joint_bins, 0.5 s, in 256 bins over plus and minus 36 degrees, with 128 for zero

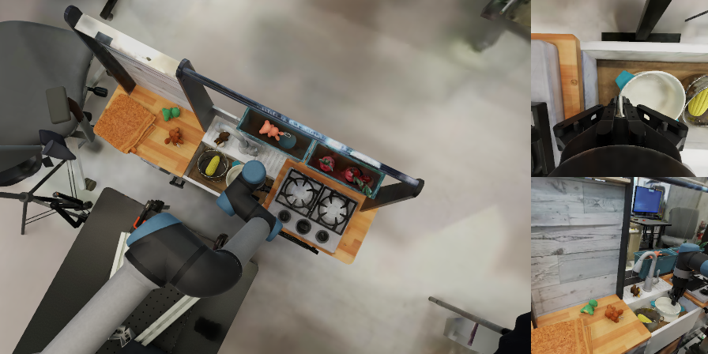R joints -192 8 55 -149 -92 -195, 695 -20 128, -7 -2 -100, -5 100 -2, 9. Camera 595 -127 1615, 10 6 -99, 48 -88 0

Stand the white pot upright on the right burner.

127 115 147 121 129 129 1
